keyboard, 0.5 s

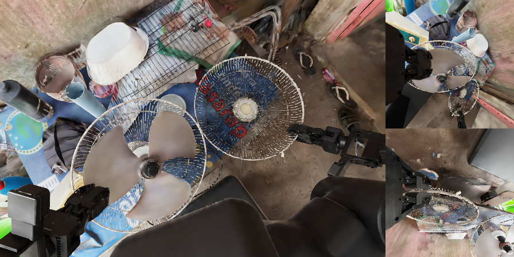R 375 762 225, -63 66 41, -56 -75 35, 8. L -225 541 8, 18 81 56, 97 -6 -23, 0. Camera 793, 1 95 30, 100 -1 0

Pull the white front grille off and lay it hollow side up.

R> w1 z29
